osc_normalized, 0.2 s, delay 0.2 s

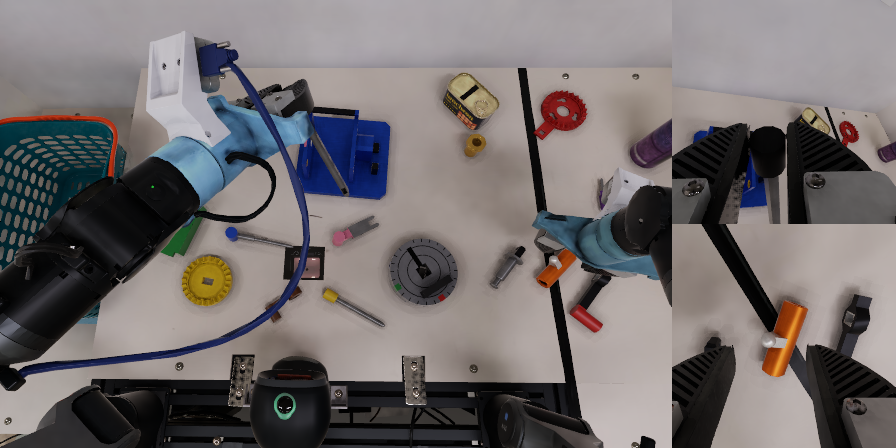R 243 -382 77, 8 -14 -99, -47 -88 9, 49. L 376 35 299, 79 -43 -44, -20 -86 48, 24. Camera 109 -27 685, 29 1 -96, 1 -100 -1

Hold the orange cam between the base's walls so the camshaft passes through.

[0.000, -0.015, -0.009, 0.010, 0.002, -0.060, -0.07, 0.000, 0.000, 0.000, 0.000, 0.000, 0.000, 1.00]
